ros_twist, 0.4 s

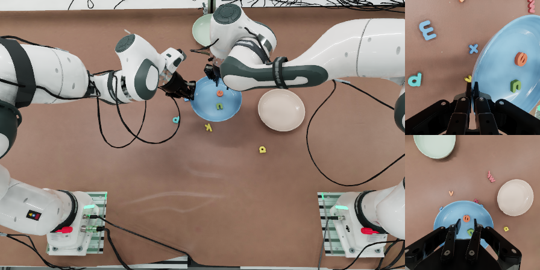R 443 -34 194, 4 -3 -100, -36 -93 1, 39. L 412 88 156, 0 -46 -89, -1 -89 46, 6. Camera -50 26 1044, 33 2 -94, 0 -100 -2

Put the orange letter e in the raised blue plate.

right_twist: {linear: {x: -0.002, y: -0.096, z: 0.091}, angular: {x: 0.01, y: 0.00, z: -0.01}}
right_gripper: {position: 0.039}
left_twist: {linear: {x: 0.014, y: 0.018, z: 0.000}, angular: {x: 0.00, y: 0.00, z: 0.00}}
left_gripper: {position: 0.000}
